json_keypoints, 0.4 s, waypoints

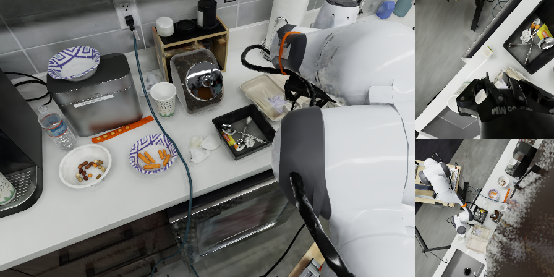R 379 -512 122, -2 -1 -100, 93 37 -3, 45. Camera 166 107 758, 42 -41 -81, -69 -72 0
{"arm": {"points": [381.6, -510.1, 241.7, 348.6, -524.0, 122.7, 408.6, -499.8, 120.8]}}

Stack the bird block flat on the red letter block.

{"arm": {"points": [415.2, -548.0, 229.0, 391.9, -571.1, 109.2, 436.6, -525.0, 108.8]}}
